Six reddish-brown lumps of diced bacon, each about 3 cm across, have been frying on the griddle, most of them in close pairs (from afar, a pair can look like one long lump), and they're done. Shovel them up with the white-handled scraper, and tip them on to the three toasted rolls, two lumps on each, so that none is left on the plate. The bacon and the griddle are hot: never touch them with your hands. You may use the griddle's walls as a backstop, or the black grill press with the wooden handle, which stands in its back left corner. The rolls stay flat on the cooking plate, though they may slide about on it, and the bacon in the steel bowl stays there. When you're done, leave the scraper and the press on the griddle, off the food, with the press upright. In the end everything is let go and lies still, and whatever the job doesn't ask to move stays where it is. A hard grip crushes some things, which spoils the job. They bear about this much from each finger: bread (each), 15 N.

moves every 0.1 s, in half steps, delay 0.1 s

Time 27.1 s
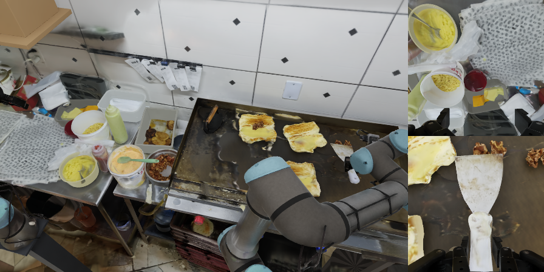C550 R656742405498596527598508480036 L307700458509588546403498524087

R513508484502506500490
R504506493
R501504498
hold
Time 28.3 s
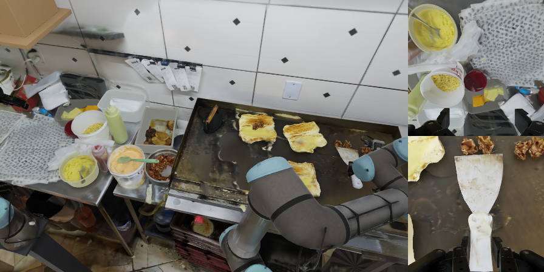C550 R659745402500596529597508476036 L307700458509588546403498524087

R501534506
R501534506
R501536504
R501536504
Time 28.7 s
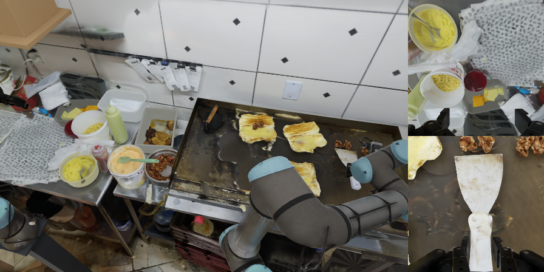C550 R659749402500596529597508476036 L307700458509588546403498524087

R501534504
R501530512
R502526518
R503520520
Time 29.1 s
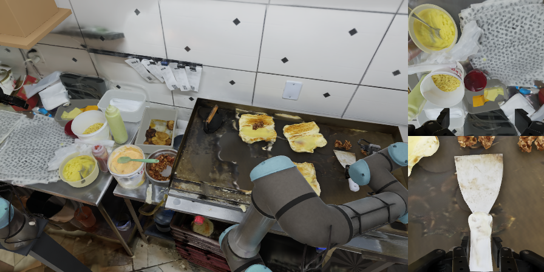C550 R659752403500596529597508476036 L307700458509588546403498524087

R504516524
R507512527
R506508523
R506504525
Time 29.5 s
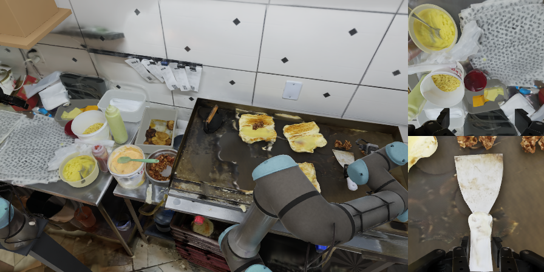C550 R659755406499596529597508476036 L307700458509588546403498524087

R506502525
R507502529
R508500531
R510500532
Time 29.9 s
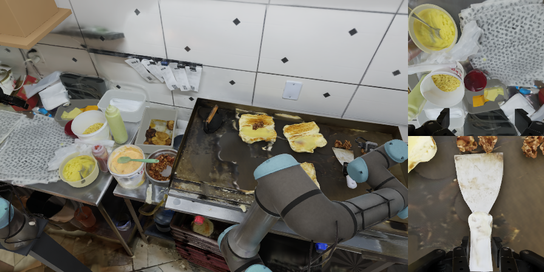C550 R660755409499596529597508476036 L307700458509588546403498524087

R509500529
R510500531
R508500531
R508500531
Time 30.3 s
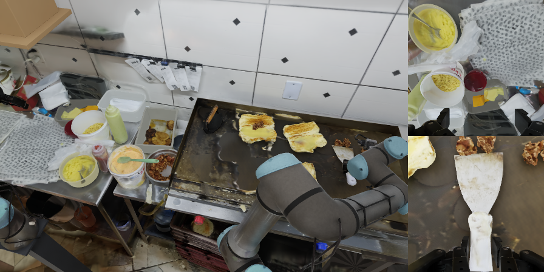C550 R661755412499596529597508476036 L307700458509588546403498524087

R508500533
R508500533
R507500529
R507500529
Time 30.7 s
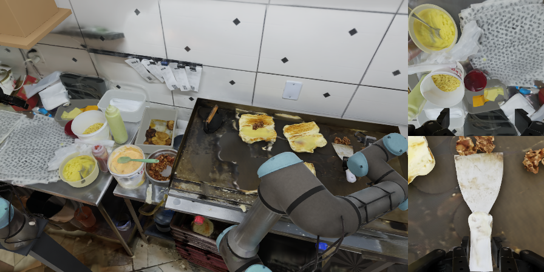C550 R662755416499596529597508476036 L307700458509588546403498524087

R507500529
R506500532
R506500533
R506500533
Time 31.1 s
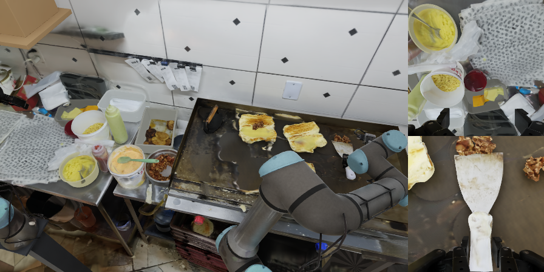C550 R662755419499596529597508476036 L307700458509588546403498524087

R508500531
R508500531
R508500531
R508502533
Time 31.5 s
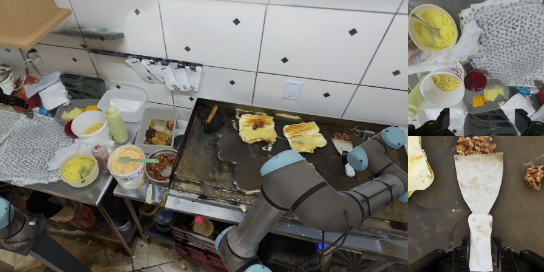C550 R663755423499596529597508476036 L307700458509588546403498524087

R508502533
R506502533
R505500530
R505500530
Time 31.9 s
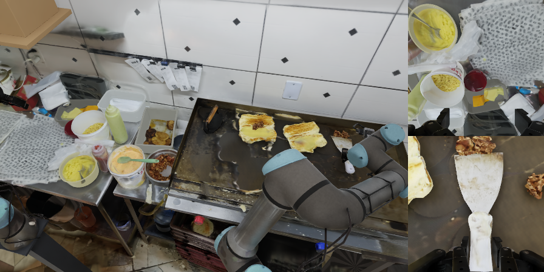C550 R664755427499596529597508476036 L307700458509588546403498524087

R508500531
R508500531
R508500533
R508500533
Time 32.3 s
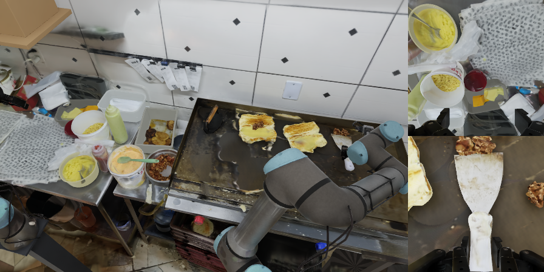C550 R665755430499596529597508476036 L307700458509588546403498524087

R507500529
R505500530
R505502530
R506502532
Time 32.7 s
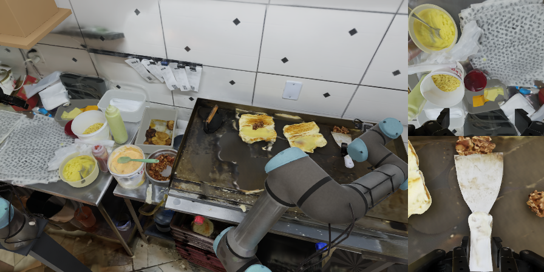C550 R666755434499596529597508476036 L307700458509588546403498524087

R508502533
R508500533
R507500529
R507500527
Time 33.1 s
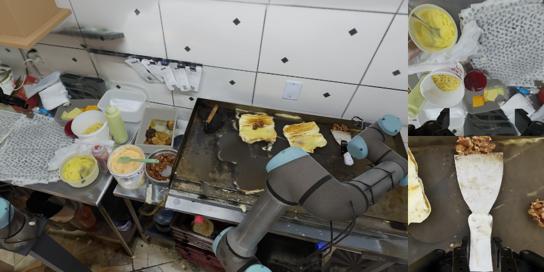C550 R667755437499596529597508476036 L307700458509588546403498524087

R505500530
R502500524
R505500519
R502500518
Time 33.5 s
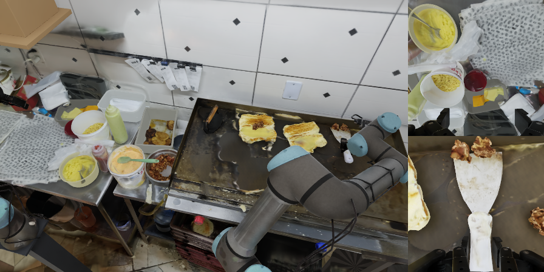C550 R667755440500596529597508476036 L307700458509588546403498524087

R504500516
R504500516
R503500514
R503500514
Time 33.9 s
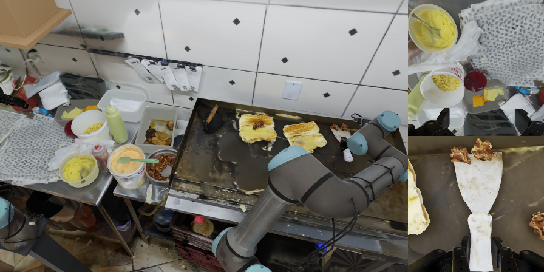C550 R668755442499596529597508476036 L307700458509588546403498524087

R500500500
R500500500500500500490
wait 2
R499492496502500501490
R499484494505500503490
R498476486515500500490
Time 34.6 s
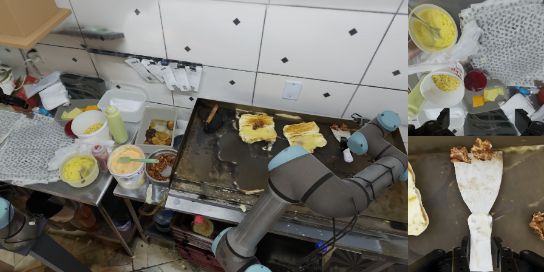C550 R668756442499596528597508476036 L307700458509588546403498524087

R497472480522500498490
R495468472528500495490
R494468468529500493490
R495470470525498494490
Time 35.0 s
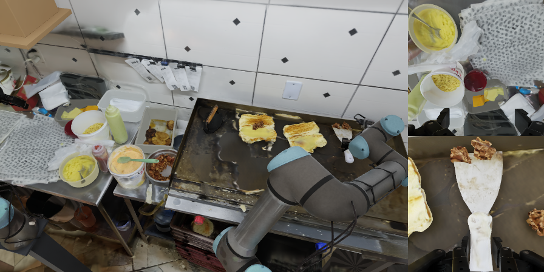C550 R667753440499594535597510476036 L307700458509588546403498524087

R496474474519498495490
R498480482514498497490
R497486488508500498490
R499492494
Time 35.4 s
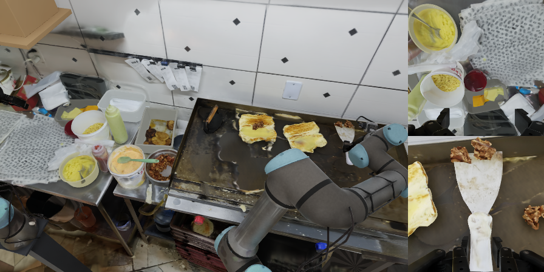C550 R667750437501590543597510478036 L307700458509588546403498524087

R500494498
R500496500
hold
hold
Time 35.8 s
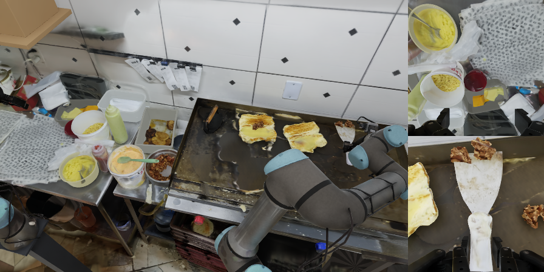C550 R667750436501590544597510478036 L307700458509588546403498524087

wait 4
R483496490498494499490
R436488467495478497490
R374480435491460496490
R319478406487444497490
R293480393487436497490
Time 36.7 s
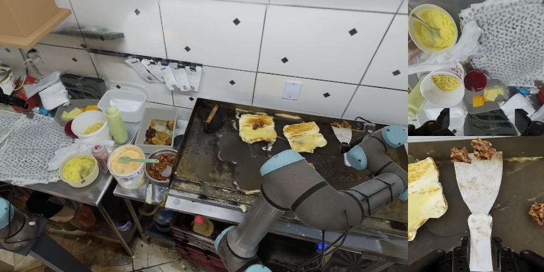C550 R660748433499590543598508485036 L307700458509588546403498524087

R314486403489444497490
R364494429493458498490
R414498456496474499490
R452502475498486500490
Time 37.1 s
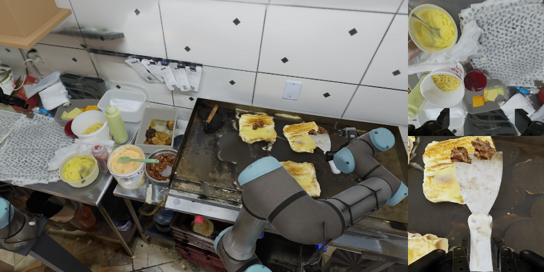C550 R639745422491592538600507507036 L307700458509588546403498524087

R476502487498494500490
R488502495
R493502498
R496502499
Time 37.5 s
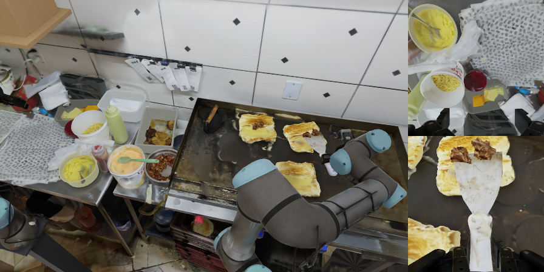C550 R635745419490592537599507511036 L307700458509588546403498524087

hold
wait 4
R502490501491500498490
R501480504481500497490
R501470506472500497490
